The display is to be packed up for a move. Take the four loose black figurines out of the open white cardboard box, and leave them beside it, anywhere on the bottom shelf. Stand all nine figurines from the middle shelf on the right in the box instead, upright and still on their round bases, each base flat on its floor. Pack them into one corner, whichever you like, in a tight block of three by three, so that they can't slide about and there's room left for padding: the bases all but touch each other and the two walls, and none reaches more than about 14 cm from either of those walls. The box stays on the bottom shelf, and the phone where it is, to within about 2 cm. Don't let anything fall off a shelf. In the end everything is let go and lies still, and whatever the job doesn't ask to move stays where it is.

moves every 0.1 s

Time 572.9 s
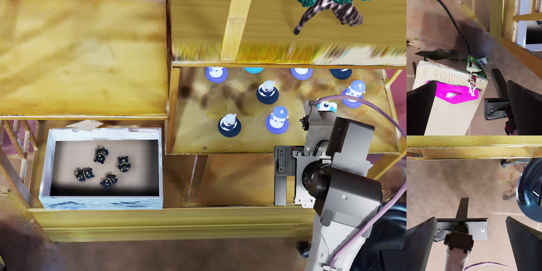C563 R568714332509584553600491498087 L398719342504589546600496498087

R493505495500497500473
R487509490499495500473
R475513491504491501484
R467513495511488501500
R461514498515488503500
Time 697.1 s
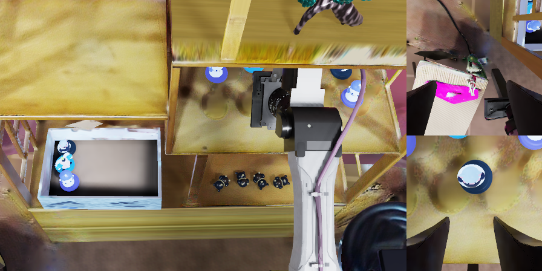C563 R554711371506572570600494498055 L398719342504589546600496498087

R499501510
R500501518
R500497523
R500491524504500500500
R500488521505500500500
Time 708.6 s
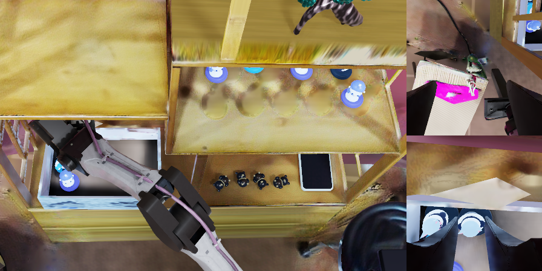C563 R455786384502572570599492506032 L398719342504589546600496498087

R492500500500498501490
R492500500
R492500501501499501490
R494500500
R496500499
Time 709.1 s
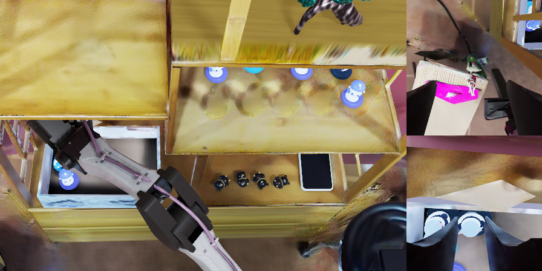C563 R453786385501571570600493506032 L398719342504589546600496498087

R497499499
R497499499
R497500499
R497499499
R497499499
R497499499
R497500499
R498500499
R498500499
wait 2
R499500499499499500514
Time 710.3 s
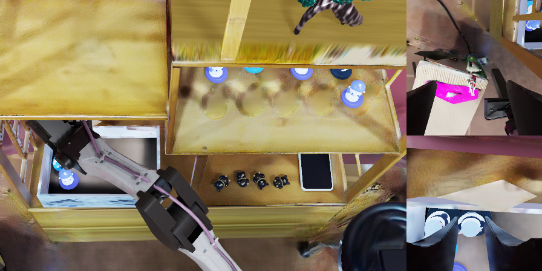C563 R453786385501571571600493506033 L398719342504589546600496498087

R499500499499499500507
R500500499499499500505
R501502498
R501502498
R501502498
R501502498
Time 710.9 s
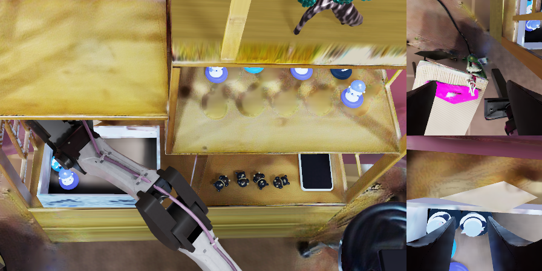C563 R452786385500571571600494506039 L398719342504589546600496498087

R502492496500499501500
R503483495501499502500
R503464494504500505500
R501442496507500508500
R502435494508499509500
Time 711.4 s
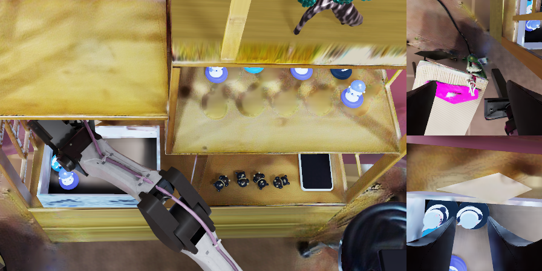C563 R453782384499570571600495506039 L398719342504589546600496498087

R507441491507499508500
R516455480505496504500
R522466471504492501500
R523468467504489500500
R521463467505488501500
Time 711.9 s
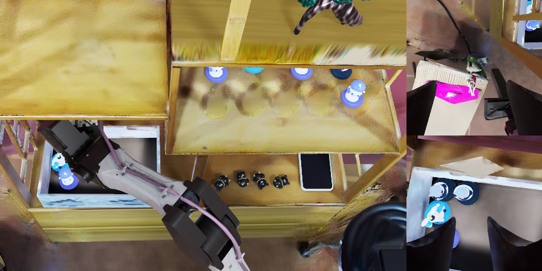C563 R460770375491567574599498513039 L398719342504589546600496498087

R521461468505487501500
R526458462506485501500
R530456456507483501500
R532453453508482501500
R532452454508482502500
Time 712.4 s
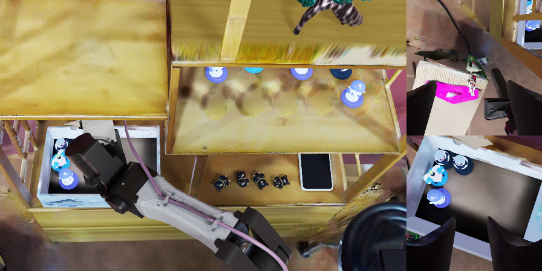C563 R471755359476561575595498532039 L398719342504589546600496498087

R533454456509484503500
R534456457509485503500
R536456459509486504500
R538457460508487503500
R539461465507490503500
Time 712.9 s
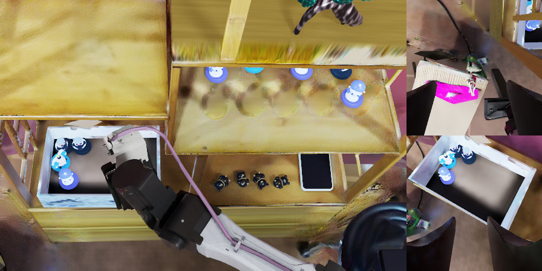C563 R485735344460551576588499547039 L398719342504589546600496498087

R538465470507492503500
R542470477507497503500
R546473482506500503500
R547478490506504502500
R546483496505506501500
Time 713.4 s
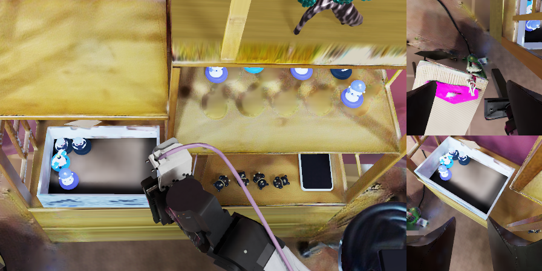C563 R502721336456542580587499549039 L398719342504589546600496498087

R545487499504507500500
R545487502505509500500
R544484503506510502500
R543482504506510502500
R543483506506511502500
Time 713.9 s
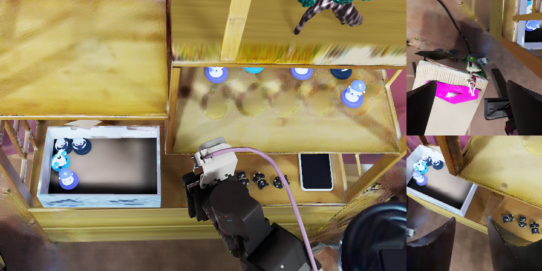C563 R520716339469537588594497534039 L398719342504589546600496498087

R543482507506511502500
R542480507506511502500
R540480507506511502500
R539480509506510502500
R537482509505509501500
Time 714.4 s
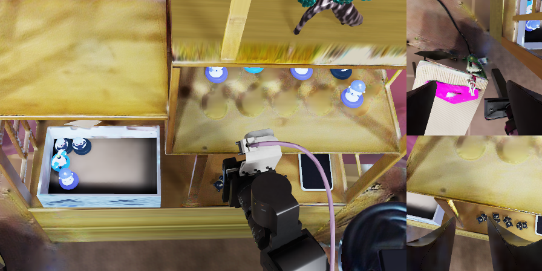C563 R539711344488532594599498513039 L398719342504589546600496498087

R535481511504507501500
R531481514504505500500
R528485520501503500500
R525488524499501500500
R523488525499500500500
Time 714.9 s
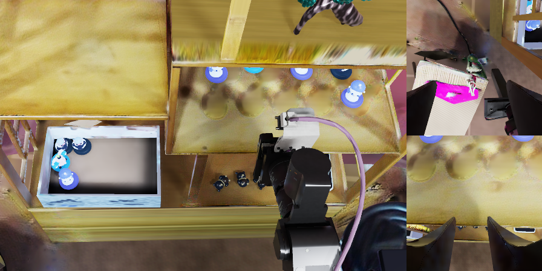C563 R554707354502534594600498499039 L398719342504589546600496498087

R521488526499499500500
R521488528498499500500
R517489524498498500500
R517491524497498499500
R518493525495499499500
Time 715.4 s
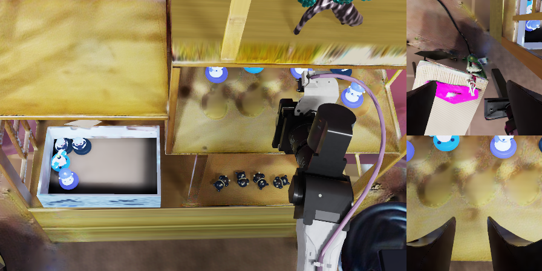C563 R563707367504542590600498497039 L398719342504589546600496498087

R518494526495500499500
R518497525494500499500
R517497523494500499500
R512494515
R511496513497499499500
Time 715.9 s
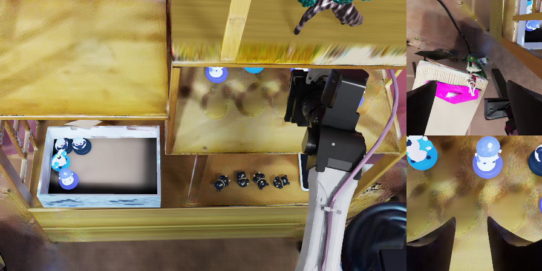C563 R569709378505552585600497496039 L398719342504589546600496498087

R510496511496499499500
R511496513496500499500
R509499511496500499500
R509497508497500499500
R509495506
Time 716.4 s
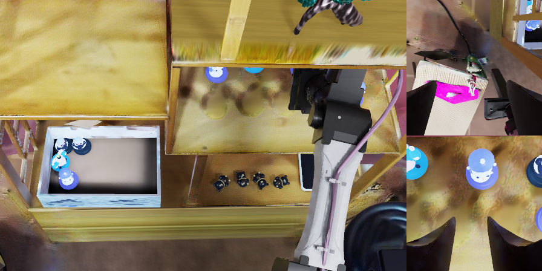C563 R571710384505560580600496497039 L398719342504589546600496498087

R510495505499501499500
R509496504499501499500
R509497505498501499500
R509497504
R508496502
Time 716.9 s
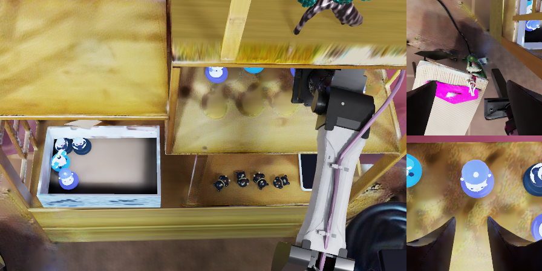C563 R572711387505563577600496498039 L398719342504589546600496498087

R507495499
R506494497
R506494497
R506495497
R506495497
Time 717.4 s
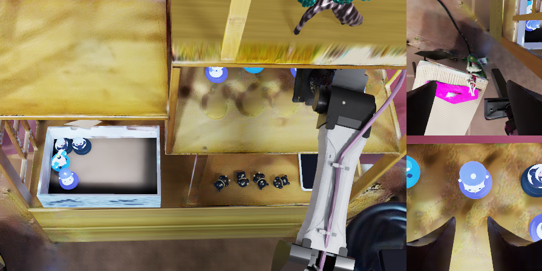C563 R573711388505563578600495497039 L398719342504589546600496498087

R505496498
R503497498
R501497498
R500497499
R500497499
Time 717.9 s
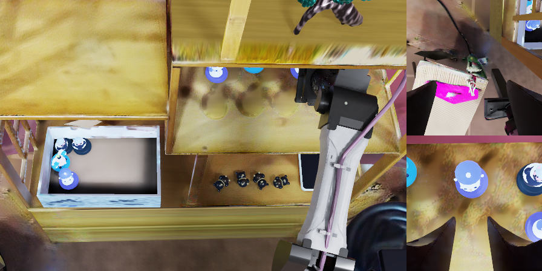C563 R574710387506563578600495497039 L398719342504589546600496498087

R500498499
hold
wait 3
R499499504500499500514
R498498509500499500514
R498498518500499500509
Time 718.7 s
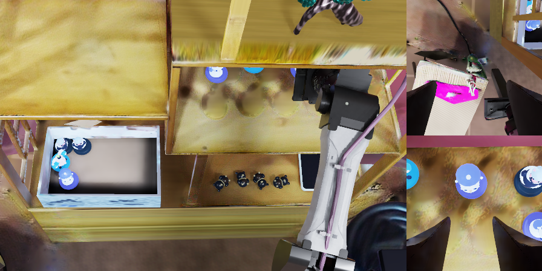C563 R574707388506561579600494497053 L398719342504589546600496498087

R498504525
R498512526497500501500
R495513522496500501500
R494509519497500501500
R494506516
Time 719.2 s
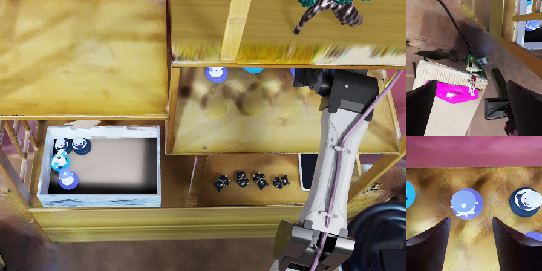C563 R575708395507561579600493497053 L398719342504589546600496498087

R494507515
R493509514498500503500
R493510515497500503500
R493510515497500503500
R493510512498500502500
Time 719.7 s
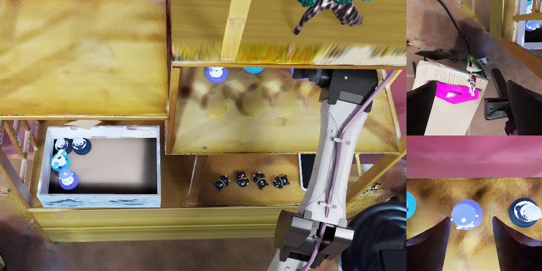C563 R575707399507561579600493497053 L398719342504589546600496498087

R493510508498500502500
R493509507498500502500
R494509506498500502500
R494509506498500502500
R494509506498500503500
R495509506498500502500
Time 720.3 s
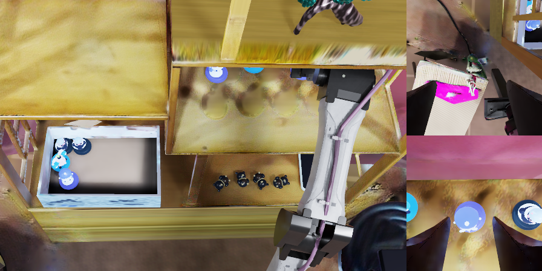C563 R574708400507562578600494497053 L398719342504589546600496498087

R497507505
R498503503
hold
R500498500
R500498500
R500498500
hold
R500498500
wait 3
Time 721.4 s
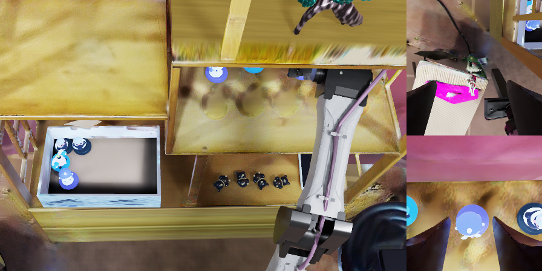C563 R573710401506563577600495497053 L398719342504589546600496498087

R500499500500500500461
R500499500500500500461
R500500500500500500477
R500502499499500500482
R500502499499500500482
R500502500499500500482
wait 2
R501497502501500500490
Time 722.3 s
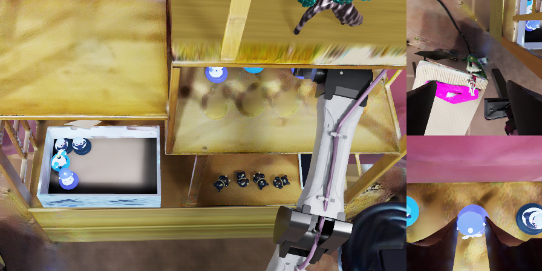C563 R573709401506562578600495496032 L398719342504589546600496498087

R501491505503500500490
R500494489499500500490
R499499472495500501490
R499501470495500501490
R497495464501500500490
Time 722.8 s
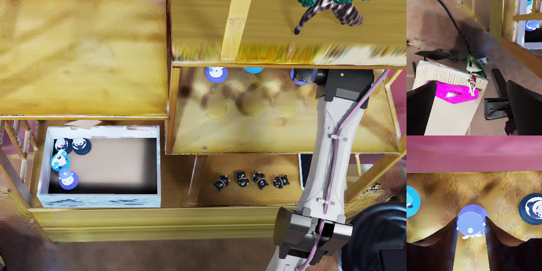C563 R573710397506565576600495497032 L398719342504589546600496498087

R494495457504500500490
R489492452509500500490
R486488453514499500490
R485487457516499501490
R481488457516498502490
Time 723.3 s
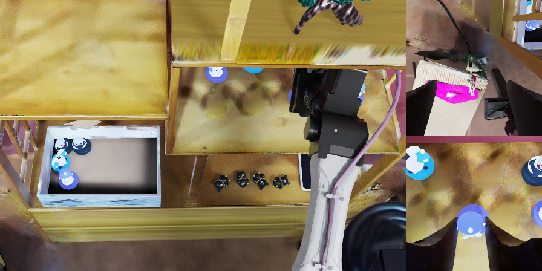C563 R569705380507551586600494495032 L398719342504589546600496498087

R477491458515497502490
R475493459514496503490
R474494460514496503490
R474496461513495503490
R474498462512494503490
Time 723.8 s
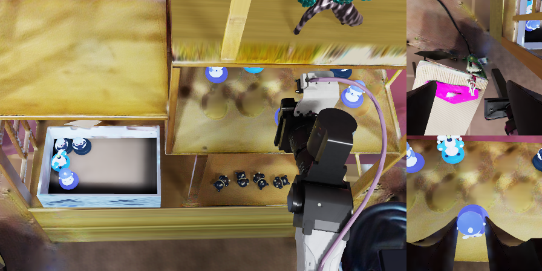C563 R560700364502531595600496499032 L398719342504589546600496498087

R473500463510493503490
R471502465508492503490
R471504466507492503490
R471506469505491503490
R471509471503490502490
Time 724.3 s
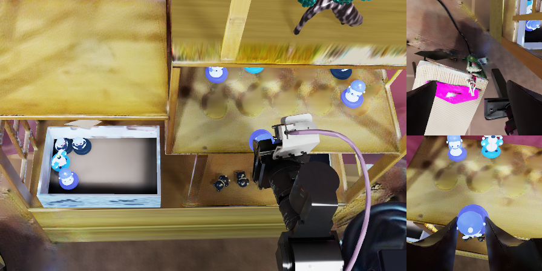C563 R547698349486519597599498514032 L398719342504589546600496498087

R471511473501490502490
R470517475497489500490
R470524478493489499490
R475524483493491498490
R476526486492491497490
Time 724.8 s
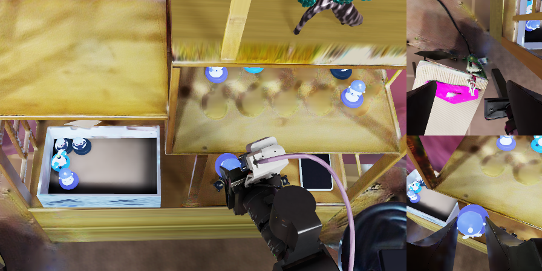C563 R532702338466522591593498535032 L398719342504589546600496498087

R476527487490490496490
R473532488489489494490
R470535491489489494490
R471535492490490494490
R473538494490493493490
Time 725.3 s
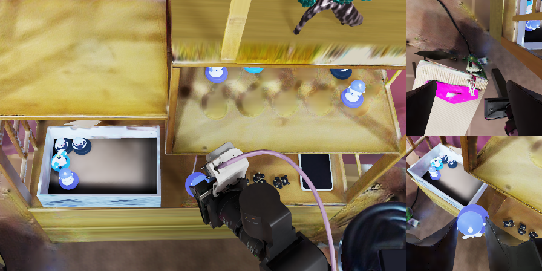C563 R518711333451535580585497553032 L398719342504589546600496498087

R473539495491495493490
R473540497491496493490
R474539501493500495490
R475539504495503496490
R477540505496505496490
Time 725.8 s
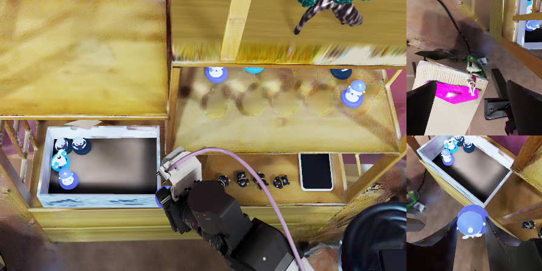C563 R504725332448546572580495560032 L398719342504589546600496498087

R480541509497510496490
R482540513498513497490
R485537514499515498490
R488536520500517498490
R488535524501518499490
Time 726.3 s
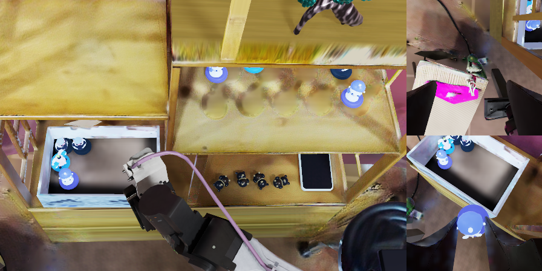C563 R492738337458548577586494550032 L398719342504589546600496498087

R489534527501518499490
R490533527499516498490
R490531529499514499490
R488526531499513500490
R487519534499511501490
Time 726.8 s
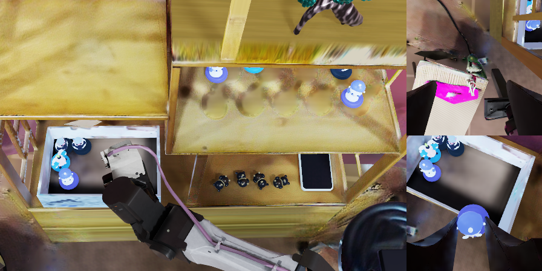C563 R483752347472551581592492537032 L398719342504589546600496498087

R486513538499511502490
R486510538500510503490
R485511538499508503490
R486512539499507502490
R485512540498506502490
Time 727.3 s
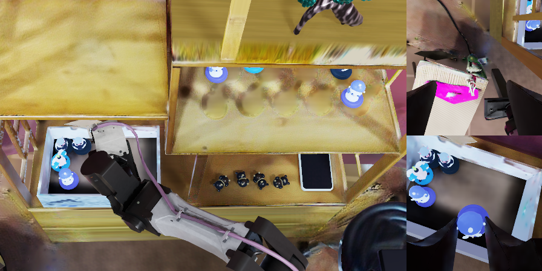C563 R476760361480553582596492528032 L398719342504589546600496498087

R488508531498504503490
R488508530497503503490
R486508534497503503490
R484512538496503502490
R490513529496502501490
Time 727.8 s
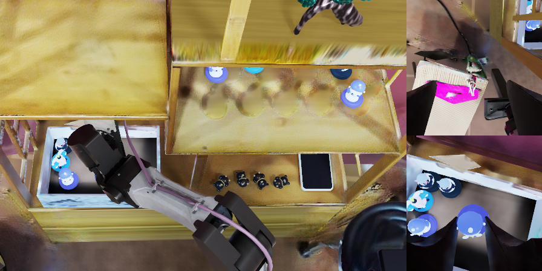C563 R469765374483556581597493524032 L398719342504589546600496498087

R492518525495501500490
R492519524494501500490
R494517521495501500490
R498519514496501500490
R499517509
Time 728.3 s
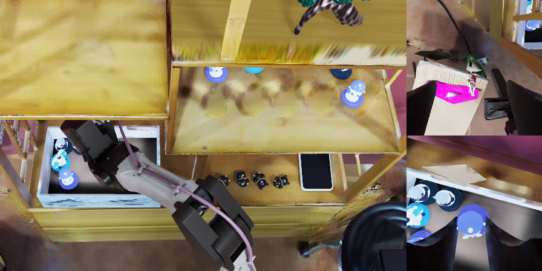C563 R465773381485561578597492524032 L398719342504589546600496498087

R499516508
R499515509
R500512508
R501511508
R502510507
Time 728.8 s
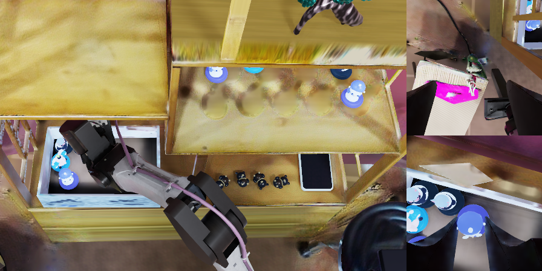C563 R463778382485562577597492525032 L398719342504589546600496498087

R502510507
R503511507
R504510507
R504508506
R505505505
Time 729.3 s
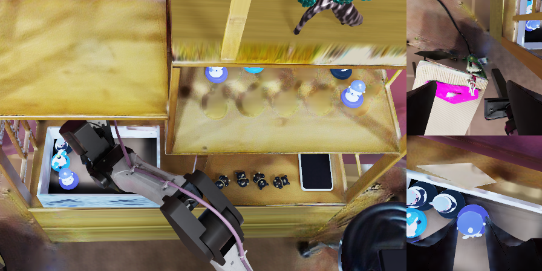C563 R463781382485562577597492525032 L398719342504589546600496498087

R504504505
R504503505
R504503505
R504503504
R503503502
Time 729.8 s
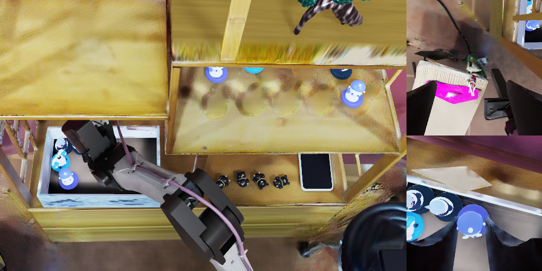C563 R464781384485562577597493524032 L398719342504589546600496498087

R501502500
R500502499
R501502499
R501502499
R501502499
R501502499
R501502499
R501502499
R501502499
R501502499
R501502499
R501501499
R501501499
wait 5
R502505501499500499490
R503510502498500499490
R503513502498501498490
R504512503
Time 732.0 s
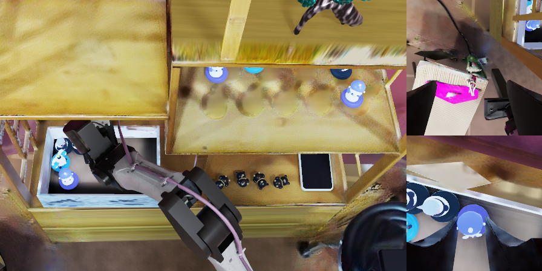C563 R464785384486563576597493524032 L398719342504589546600496498087

R502506503
R499503503
R496503504
R494502506500500501490
R493501508
R494501507
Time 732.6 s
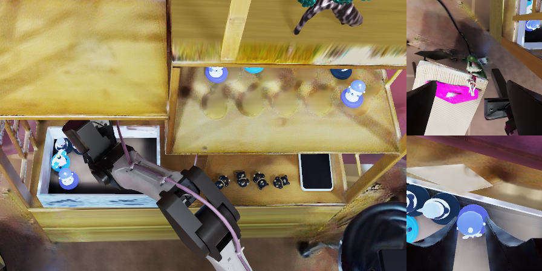C563 R464785385486563576597493523032 L398719342504589546600496498087

R495501505
R496501504
R497501504
R497501504
R497501504
R498501503
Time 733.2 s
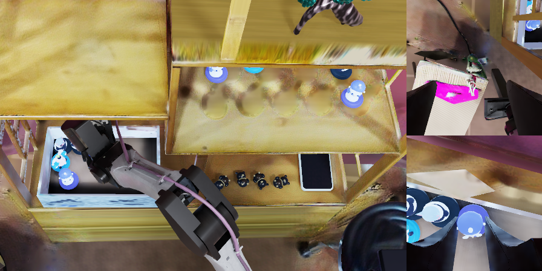C563 R463785386486563577597493523032 L398719342504589546600496498087

hold
hold
hold
hold
R500500500500500500514
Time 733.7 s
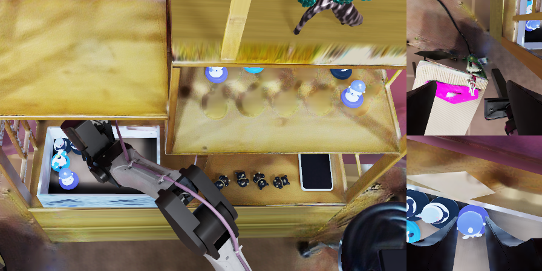C563 R463785386486563576597493523033 L398719342504589546600496498087

R500500500500500500507
R500500500500500500505
R499494501
R498491501
R499491501
R499491501
R499482500503500503500
R500472498504500504500
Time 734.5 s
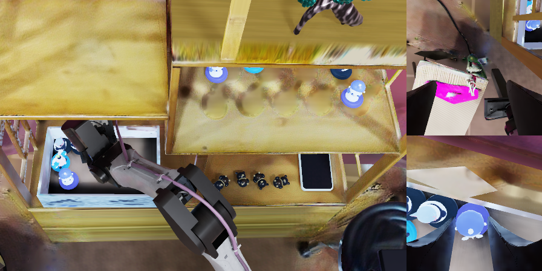C563 R463787385486564575597493524040 L398719342504589546600496498087

R500457498506500506500
R500445498508500508500
R500450495508500507500
R502462492506500505500
R511470476504499502500
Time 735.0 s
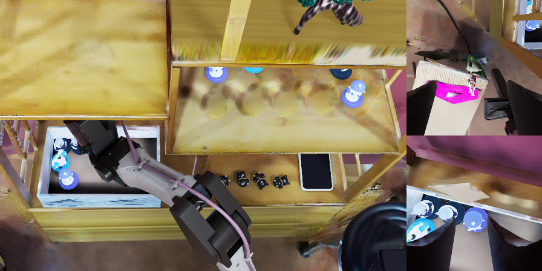C563 R463772385481557580597499523040 L398719342504589546600496498087

R518470461503498501500
R517466455504497501500
R513463458505496502500
R514469461504497501500
R518476463503497499500
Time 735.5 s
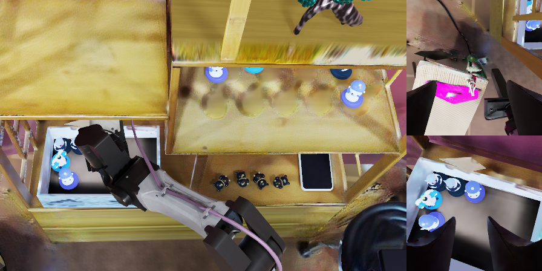C563 R470759370476554581596501528040 L398719342504589546600496498087

R519479462503497498500
R523473455504496498500
R528467448504494499500
R531460448506493501500
R532457451507493502500
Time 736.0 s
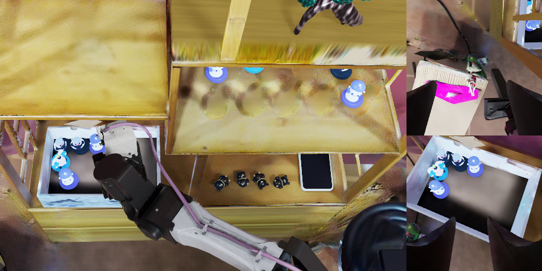C563 R480746352469551580594501535040 L398719342504589546600496498087

R535464458507494501500
R537472464506494499500
R539479476505495498500
R538483483505495498500
R536487485504492496500
